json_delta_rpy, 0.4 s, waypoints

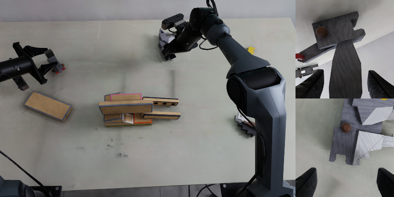R 512 -129 68, 20 22 -96, 53 -84 -8, 72. L 480 336 77, 67 -58 -46, 73 60 32, 56. Camera 4 0 717, 44 -3 -90, -2 -100 2

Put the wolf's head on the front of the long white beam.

{"right": {"position": {"x": 0.1, "y": 0.1, "z": 0.1}, "rotation": {"roll": 0.0, "pitch": -0.1, "yaw": 0.0}, "grip": 0.74}, "left": {"position": {"x": -33.1, "y": 30.8, "z": 69.1}, "rotation": {"roll": 0.3, "pitch": -0.6, "yaw": 0.1}, "grip": 0.57}}
